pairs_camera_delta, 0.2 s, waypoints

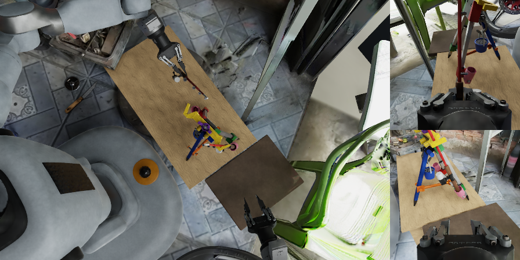R 189 233 1060, -20 -61 77, 97 -24 6, 39. L -41 -206 1167, 51 71 48, -81 58 0, 14. Camera 1424, 0 -21 -98

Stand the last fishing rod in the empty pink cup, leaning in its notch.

R: grip=+1 | L: position x=+8 y=+28 z=-21 rotation rx=-5.4 ry=+3.7 rz=+0.2 grip=-14
